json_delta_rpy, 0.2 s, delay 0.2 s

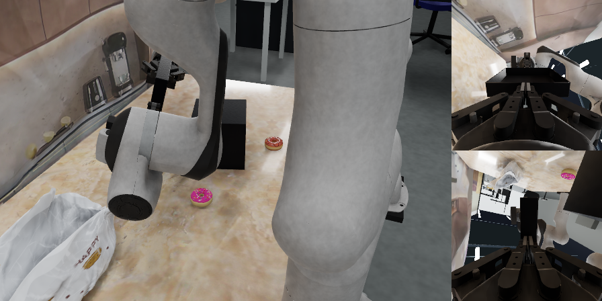R 518 -225 217, -42 91 0, -87 -40 -29, 1. L 443 -50 216, 41 -91 0, -26 -12 96, 1. Camera -3 623 631, 31 -78 -55, -93 -37 0

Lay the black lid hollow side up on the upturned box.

{"right": {"position": {"x": -13.1, "y": -11.9, "z": 0.6}, "rotation": {"roll": 3.6, "pitch": -7.5, "yaw": -1.1}, "grip": 0.00}, "left": {"position": {"x": -11.4, "y": -10.3, "z": 0.9}, "rotation": {"roll": 3.1, "pitch": -7.6, "yaw": -0.7}, "grip": 0.00}}
